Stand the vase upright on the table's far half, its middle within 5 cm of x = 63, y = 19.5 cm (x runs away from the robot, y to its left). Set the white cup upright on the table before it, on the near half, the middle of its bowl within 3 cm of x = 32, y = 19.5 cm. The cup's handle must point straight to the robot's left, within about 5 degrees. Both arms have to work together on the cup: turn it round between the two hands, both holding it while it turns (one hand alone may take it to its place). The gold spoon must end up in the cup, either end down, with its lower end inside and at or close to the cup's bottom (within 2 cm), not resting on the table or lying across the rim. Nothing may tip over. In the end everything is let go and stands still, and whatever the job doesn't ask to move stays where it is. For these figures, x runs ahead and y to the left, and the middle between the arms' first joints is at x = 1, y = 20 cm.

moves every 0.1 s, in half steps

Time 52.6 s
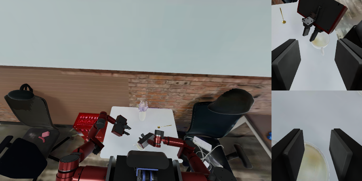C545 R519775357464579549580499560030e611727323 L491732353569571485478500402041e411732333

R570508625486558507500e503484512
R582508622486562507500e503484512
R594508622486566509500e503482512
R605510613484568511500e505482512
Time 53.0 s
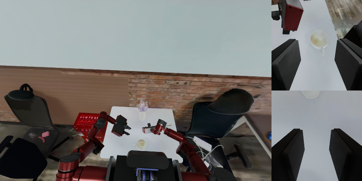C545 R540777386486584552599510510030e611723325 L491732353569571485478500402041e411732333

R615514601483570513500e505482512
R620518587483572515500e505482512
R621522570483572515500e503480512
R619524553483570515500e503480512
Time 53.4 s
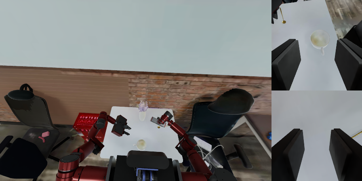C545 R563781402502589545591517462030e612720327 L491732353569571485478500402041e411732333

R614526535483568515500e502482510
R607530519483566513500e500482510
R598532505481562513500e500482510
R586530494483556513500e500484508
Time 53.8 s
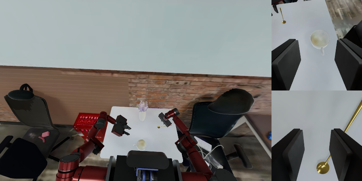C545 R588789406511596526554516418030e612716330 L491732353569571485478500402041e411732333

R571528485484550511500e502486508
R559528481484544509500e500486506
R549522480486538507500e498488506
R533518480490530506500e502492504
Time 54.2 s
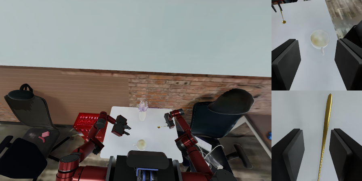C545 R600795402511599512525509404030e612714331 L491732353569571485478500402041e411732333

R523514485494522504500e502494502
R516508491496512500500e500496502
R508502496e498498502
hold
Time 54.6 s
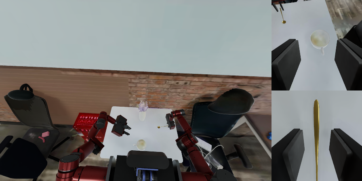C545 R602796400511599509517507402030e613713331 L491732353569571485478500402041e411732333

hold
hold
hold
R500502502500500500483
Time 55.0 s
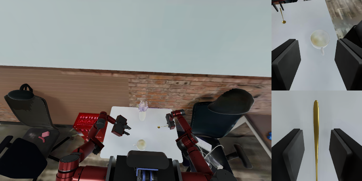C545 R602796400511599509517507402025e613713331 L491732353569571485478500402041e411732333

R500504502500500500483
R500502500500500500494
R500502500
R500504500
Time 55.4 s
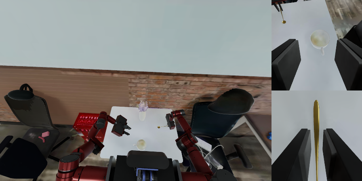C545 R602797400511599509517507402014e612713331 L491732353569571485478500402041e411732333

R500504502
R500504502
R502504500
R500504500
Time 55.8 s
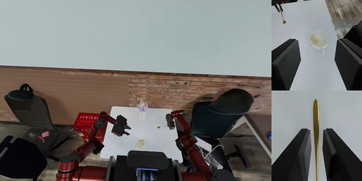C545 R602797400511599509517507402014e611713331 L491732353569571485478500402041e411732333

hold
R500502502
R502504502
hold
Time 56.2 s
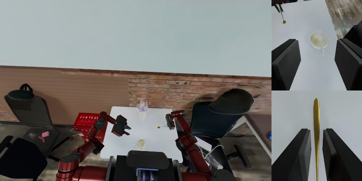C545 R602798400511599509517507402014e611712331 L491732353569571485478500402041e411732333

R500502500
hold
R500502500
R502502502
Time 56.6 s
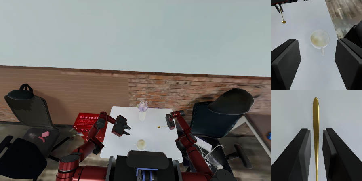C545 R602798400511599509517507402014e610712331 L491732353569571485478500402041e411732333

R502502502
R500502500e486494501
R500502500
R504504500
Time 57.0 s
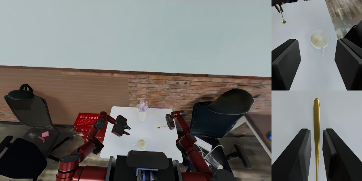C545 R602798400511599509517507402014e609712331 L491732353569571485478500402041e411732333

hold
hold
R500502502
R500502502
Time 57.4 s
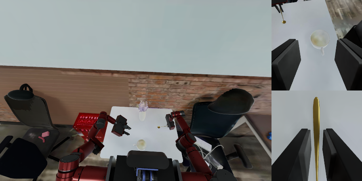C545 R602799400511599509517507402014e608712331 L491732353569571485478500402041e411732333

hold
hold
R500498500
R500496498
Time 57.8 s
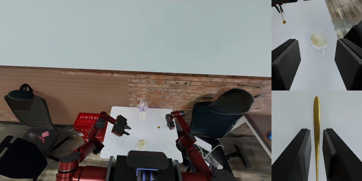C545 R602799400511599509517507402014e608712331 L491732353569571485478500402041e411732333

hold
Re504502500
hold
hold
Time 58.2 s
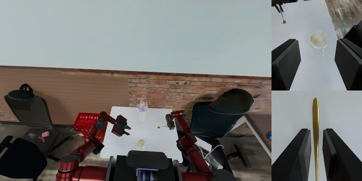C545 R602799400511599509517507402014e610712331 L491732353569571485478500402041e411732333

hold
hold
R500500500500500500486
R500500500500500500486
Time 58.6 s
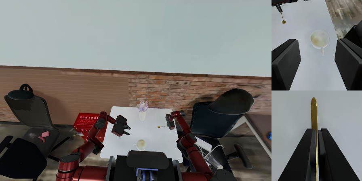C545 R602798400511599509517507402001e610712331 L491732353569571485478500402041e411732333

hold
hold
hold
hold
R500486500
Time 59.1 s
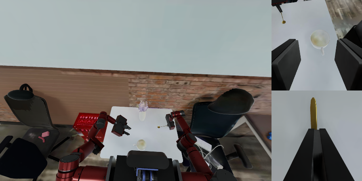C545 R602798400511599509517507402000e611712331 L491732353569571485478500402041e411732333

R498470498
R490454492
R479442485
R475440483
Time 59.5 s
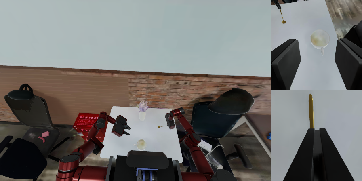C545 R599789398511599509517507402000e618712331 L491732353569571485478500402041e411732333

R473440483
R477452487
R480464491
R488482497
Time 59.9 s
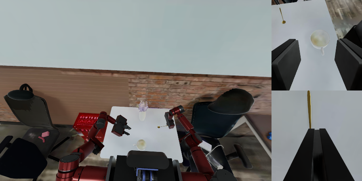C545 R594779394511599509517507402000e620712331 L491732353569571485478500402041e411732333

R496494500
hold
hold
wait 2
R504510504500500502514
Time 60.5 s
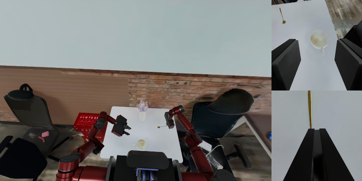C545 R594779394511599509517507402000e620712331 L491732353569571485478500402041e411732333

R510520510500500502507
R512518507
R510518506498500502507
R512522507498500504509
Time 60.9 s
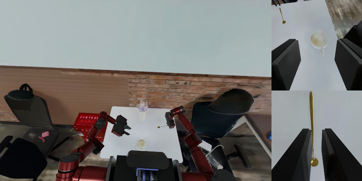C545 R597783397509599509517507402013e620713331 L491732353569571485478500402041e411732333

R514522507
R512522507498500504500
R510520508
R506510504
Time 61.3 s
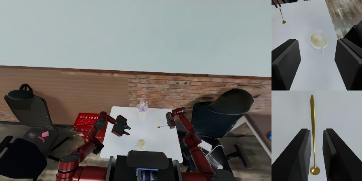C545 R599787398507599508517507402014e619713331 L491732353569571485478500402041e411732333

R506510504500500502508
R508514506500500502508
R508516504
R504514504
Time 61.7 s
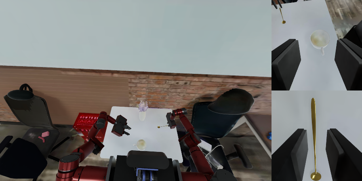C545 R601790399506600508517507402022e618713331 L491732353569571485478500402041e411732333

R504512504
R504510504500500502500
R504508504
R504508504
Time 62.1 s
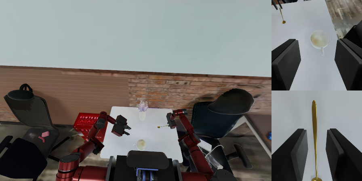C545 R602793400505600508516507402022e617713331 L491732353569571485478500402041e411732333

R502508504
R502506502498500502500
hold
R504504502
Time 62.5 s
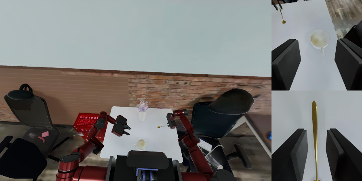C545 R602794400504600508516507402022e616712331 L491732353569571485478500402041e411732333

R502506502
R500506502
R500504502
R500504500
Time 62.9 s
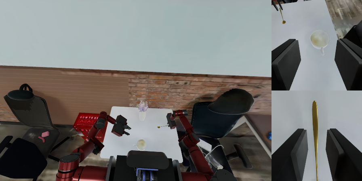C545 R603795400504600508516507402022e615712331 L491732353569571485478500402041e411732333

R500504500
R500504502
R502504502
R502504500
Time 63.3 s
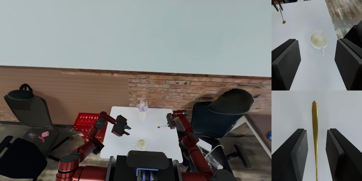C545 R603796400504600507516507402022e613711331 L491732353569571485478500402041e411732333

R500504500
R500506500
R500506500
R498504500
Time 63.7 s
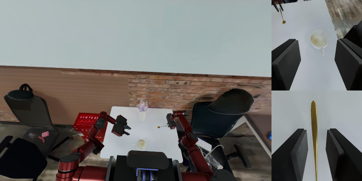C545 R603797400504600507516507402022e612711331 L491732353569571485478500402041e411732333

R498504500
R500502500
hold
hold
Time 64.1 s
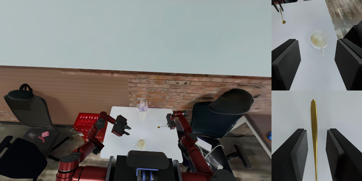C545 R603797400504600507516506402022e611711331 L491732353569571485478500402041e411732333

hold
R498500502500500500494
R496502502500500500494
hold
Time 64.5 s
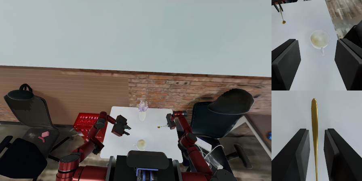C545 R602798400504600507516507402017e609711331 L491732353569571485478500402041e411732333

R496502500
R496502500
hold
R498500502
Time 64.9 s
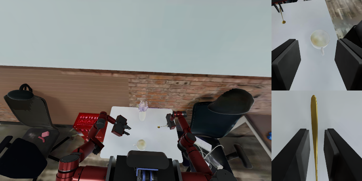C545 R602798400504600507516507402017e608711331 L491732353569571485478500402041e411732333

R496502502
hold
R498502500
hold
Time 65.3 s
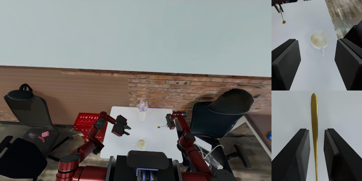C545 R602798400504600507516507402017e606711331 L491732353569571485478500402041e411732333

hold
R500502502
hold
hold
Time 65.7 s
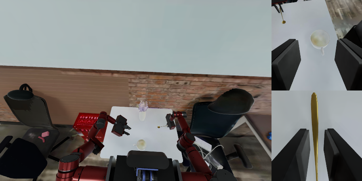C545 R601799400504600508516507402017e606711331 L491732353569571485478500402041e411732333

R500502500
hold
R500502502
R500504502
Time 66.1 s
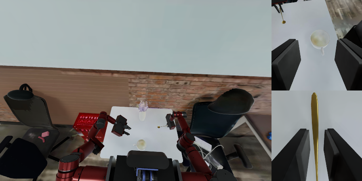C545 R602799401504600508516507402017e606711331 L491732353569571485478500402041e411732333

hold
hold
R500502500
R500504500
